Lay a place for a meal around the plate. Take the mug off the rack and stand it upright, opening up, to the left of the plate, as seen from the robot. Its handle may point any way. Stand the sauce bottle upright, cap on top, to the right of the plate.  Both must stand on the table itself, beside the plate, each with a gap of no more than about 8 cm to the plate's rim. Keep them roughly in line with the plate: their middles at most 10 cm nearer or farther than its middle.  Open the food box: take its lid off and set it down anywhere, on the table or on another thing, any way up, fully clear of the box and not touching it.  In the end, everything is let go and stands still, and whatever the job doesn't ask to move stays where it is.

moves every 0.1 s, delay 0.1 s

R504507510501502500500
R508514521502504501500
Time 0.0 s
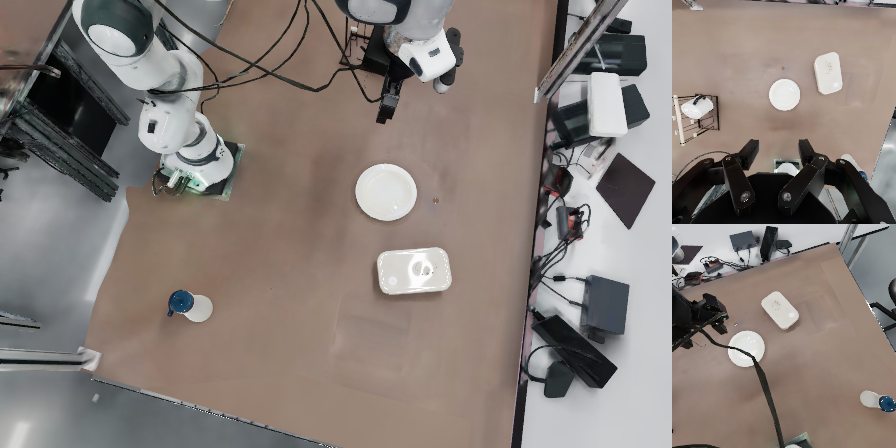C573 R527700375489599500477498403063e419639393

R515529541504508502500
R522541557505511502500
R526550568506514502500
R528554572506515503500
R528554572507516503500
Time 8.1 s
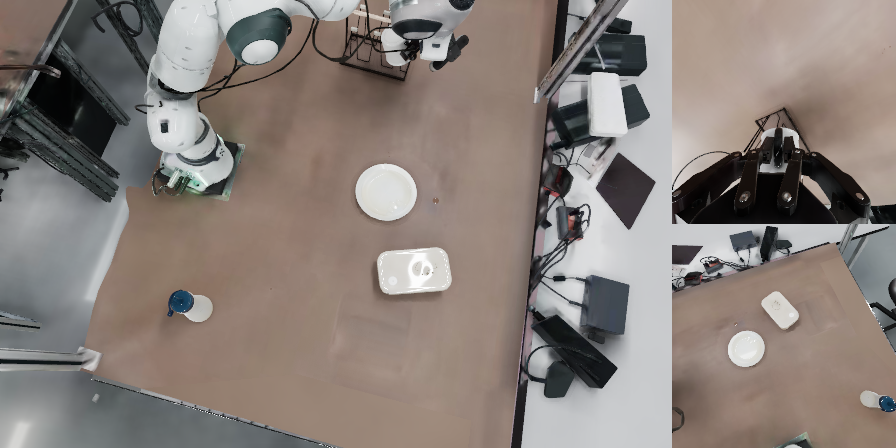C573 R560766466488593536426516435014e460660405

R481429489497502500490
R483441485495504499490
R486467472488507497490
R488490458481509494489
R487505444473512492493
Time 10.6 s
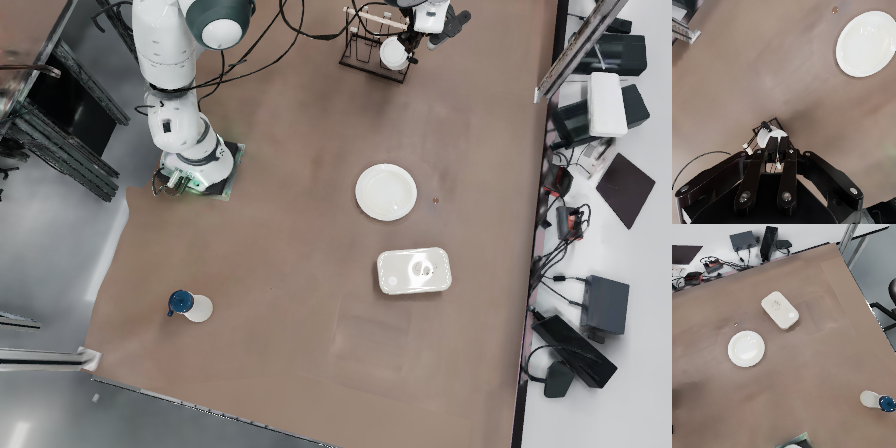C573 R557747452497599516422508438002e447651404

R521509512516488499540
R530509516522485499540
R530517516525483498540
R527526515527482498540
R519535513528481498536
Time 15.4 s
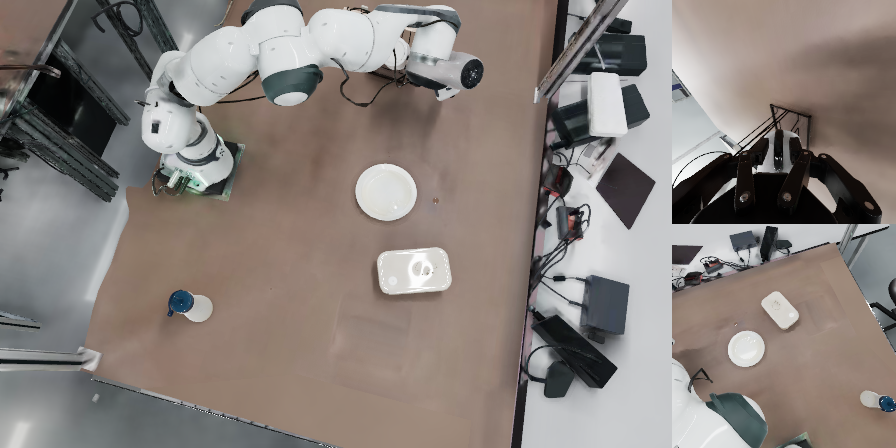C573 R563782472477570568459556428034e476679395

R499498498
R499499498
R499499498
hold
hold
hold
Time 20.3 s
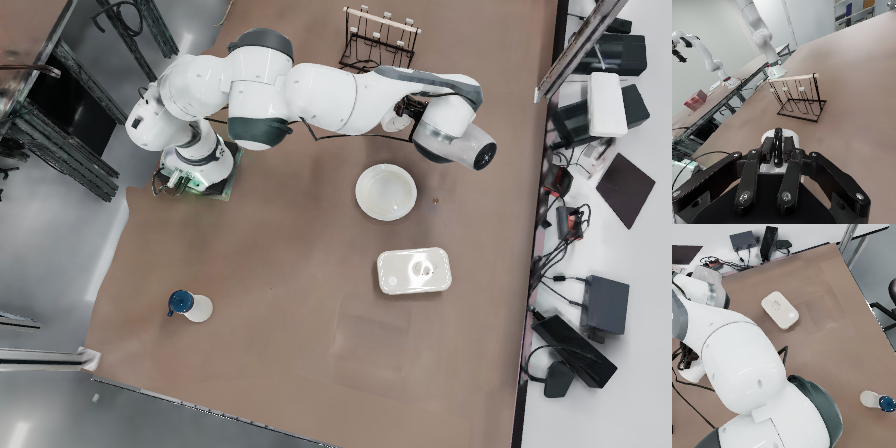C573 R548763422463553577592535520015e467675367

R508524486516477476490
R509526488514482480490
R509529490511486484490
R509530493508491490490
R510530495505495494490
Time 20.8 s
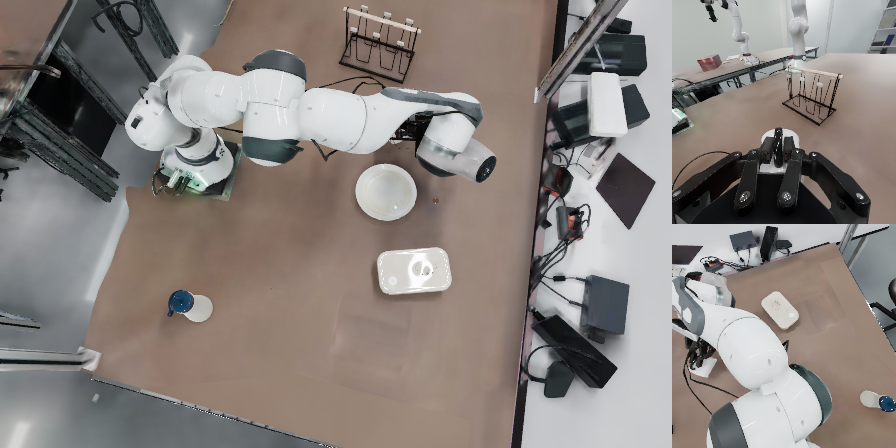C573 R547775418458551575589507545015e472684364

R511524496504497496490
R512518497502499496490
R512514498501499496490
R512512499501500496490
R512508499500500496490
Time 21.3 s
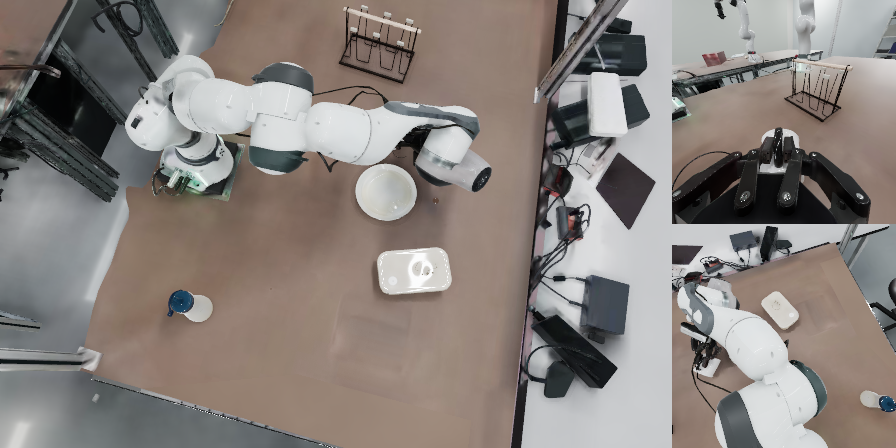C573 R547784417456549575587504548015e474691362

R512505499500500497490
R512503499500500497490
R512502498500500497490
R512502498500500497490
R511502498
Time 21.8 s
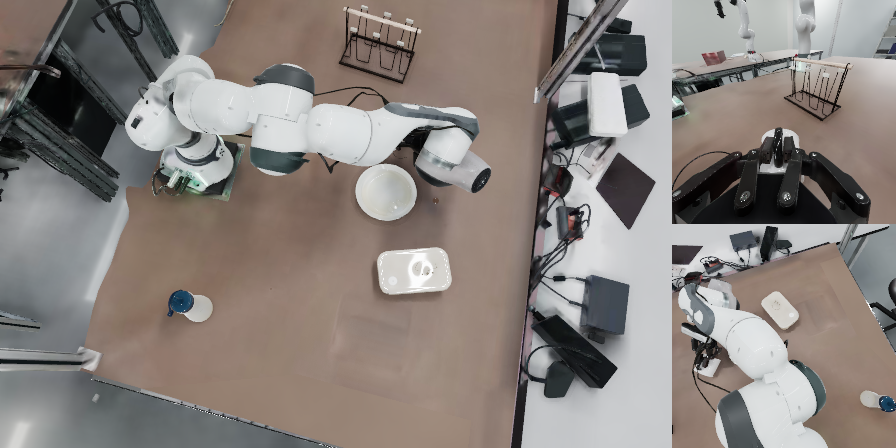C573 R547785417456550575587504548015e475692362

R510502499
R507502500
R504502500
R501502500
R500502499
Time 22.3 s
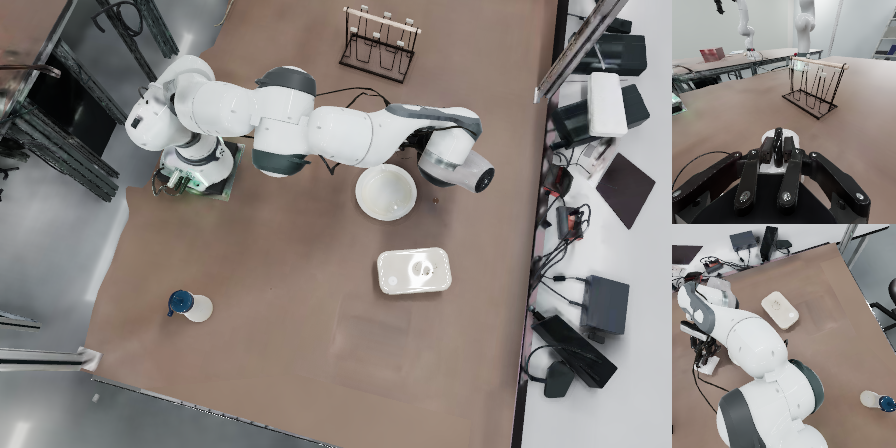C573 R550785417458550575588501548015e475694362

R499502499
R499502499
R499501500500500500514
R499499501500500500514
R500497500496499498514
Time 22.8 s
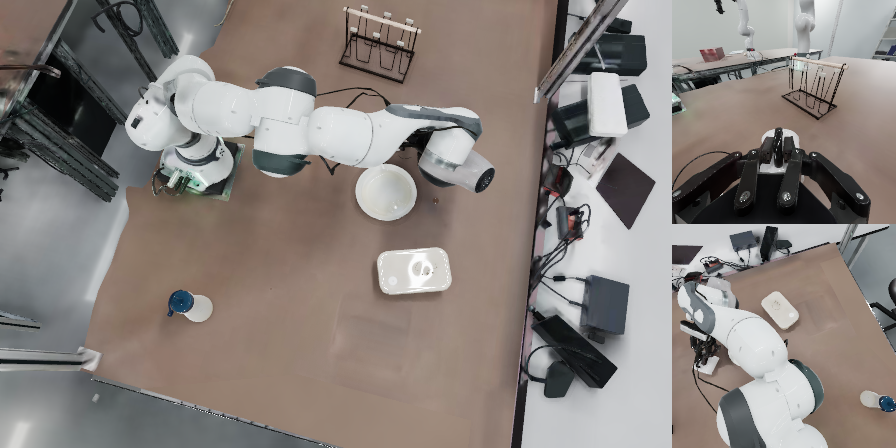C573 R550785417458550575587501548020e475693363

R500494499493498496508
R500493499485499491500
R498493498478499488500
R494493498472500485500
R488492497469500485500
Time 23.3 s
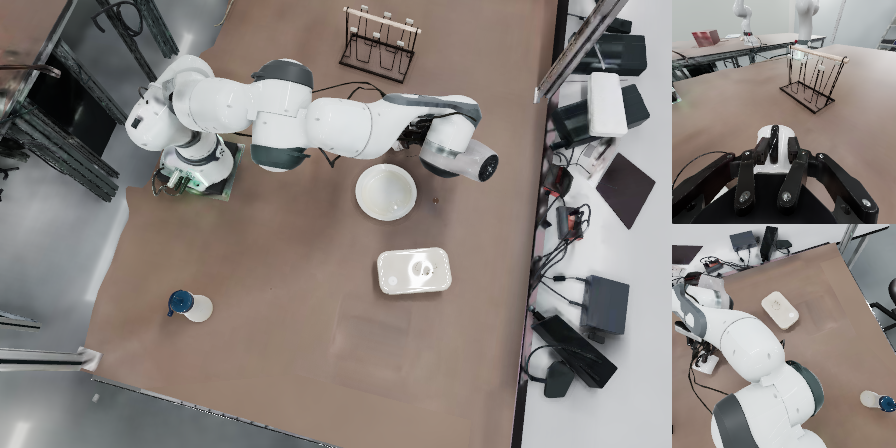C573 R555785417464565567587498549029e473686366

R483493495468500485500
R480495491468501485500
R480498487468502484500
R480499485468503484500
R480499484468503484500
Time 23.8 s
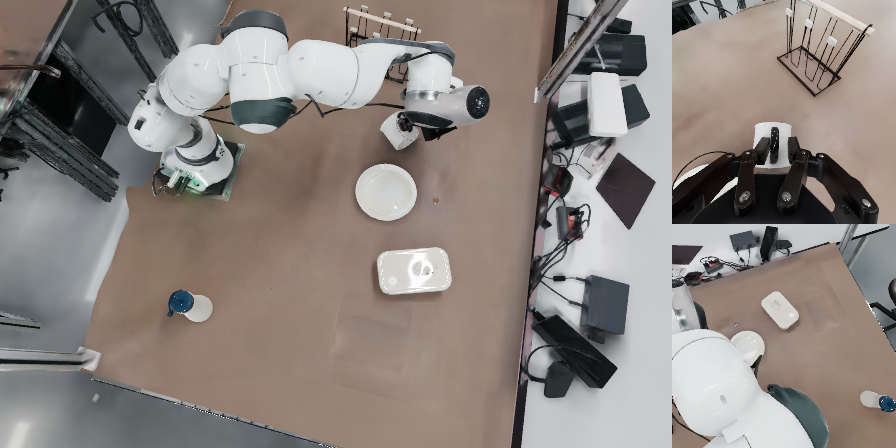C573 R556784419479590538586498551029e465667377

R481498485469503483500
R483496485470503483500
R484495485471503482500
R485494485471504482500
R486494486472504482500
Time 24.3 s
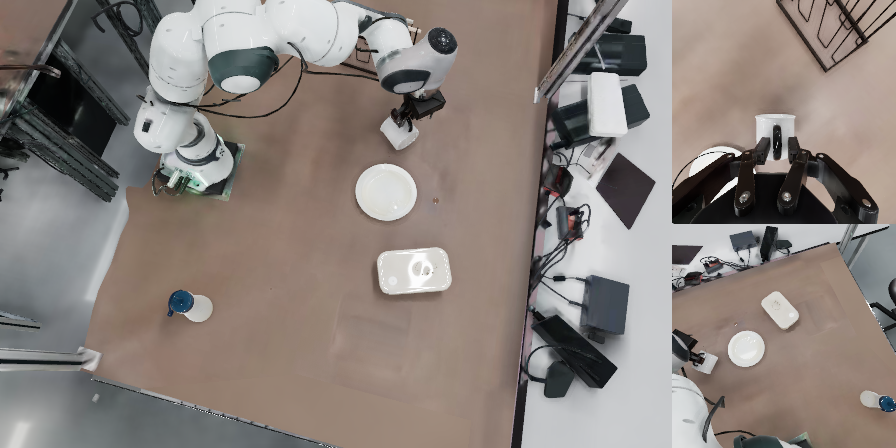C573 R556786417499600501585500552029e456657390

R486493487472504482500
R488492488473504481500
R489492489474504481500
R490492490475503481500
R490492489477503482500
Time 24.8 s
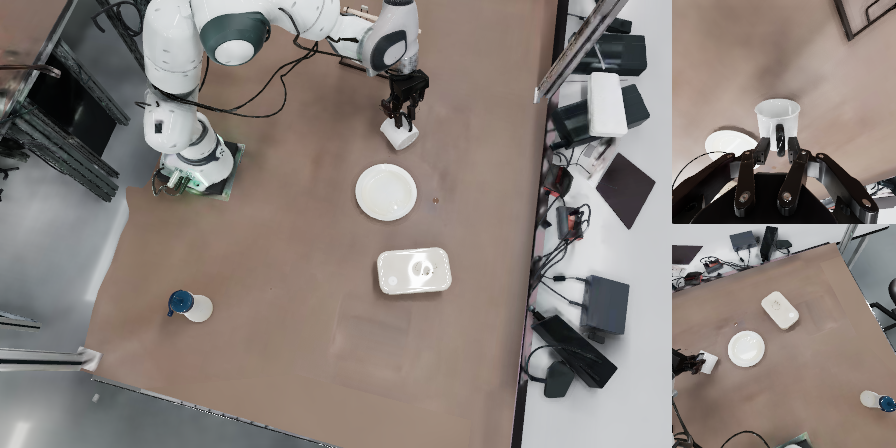C573 R555785416519593468585501552029e452653400

R490492487478504484500
R491492487479504485500
R493493487481504486500
R494496489482504487500
R495499489483504487500
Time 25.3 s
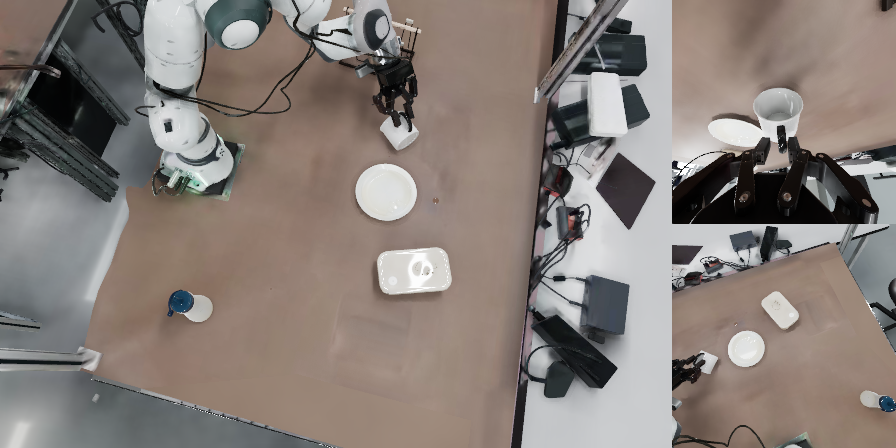C573 R554784415536574443585500553029e452655409

R496502489486504490500
R497503490489504492500
R499505491493503494500
R501505491496503495500
R501503491498503496500
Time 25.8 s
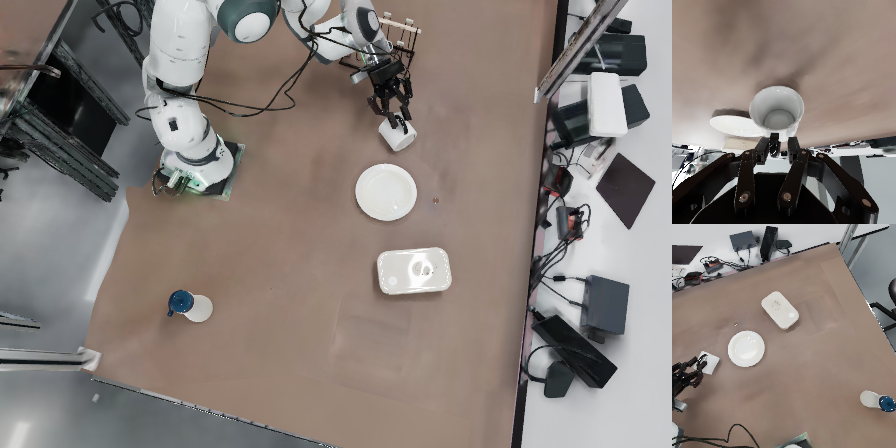C573 R553786414541562433585500553029e454657414

R500502492499503497500
R499502492500503498500
R499502492500503498500
R498502492500503498500
R498502493500503498500
